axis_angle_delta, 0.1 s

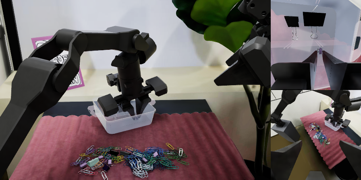R 136 -138 272, 42 61 -67, 82 -57 0, 86. L 417 -24 20, 16 -13 -98, 28 -94 18, 11. Camera -287 76 462, 88 -12 -45, -14 -99 0

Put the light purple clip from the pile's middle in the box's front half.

right position: 0.0 0.0 0.0; gripper: 8.6
left position: 0.0 0.0 0.0; gripper: 1.3
